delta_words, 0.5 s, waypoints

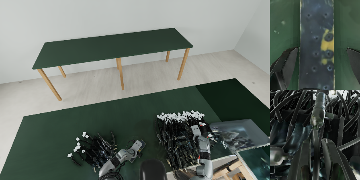R 403 986 457, -17 69 70, 97 0 23, 14. L 2 1072 361, 38 82 42, 76 -2 -66, 71. Camera 1102, -1 73 68, 100 2 0

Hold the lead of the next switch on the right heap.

R right 0 close 1 L left 23 up 74 near 19 tipaway 7 cw 1 tipright 5 open 1
